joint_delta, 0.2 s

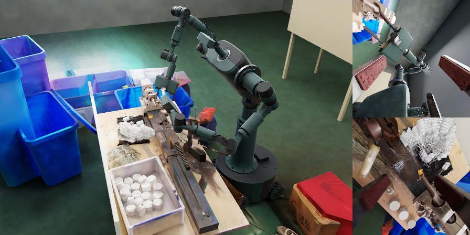R joints 78 97 106 98 -41 9 0, 407 -161 205, 38 13 -92, 75 -62 23, 67. L joints -8 76 -32 -70 -147 51 -35, 428 16 328, -11 -98 15, 52 7 85, 78. Camera 928 1533 1268, -29 -77 -56, -94 35 0

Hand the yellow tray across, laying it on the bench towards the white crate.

R469505506456501537464499 L502502500504500502503501
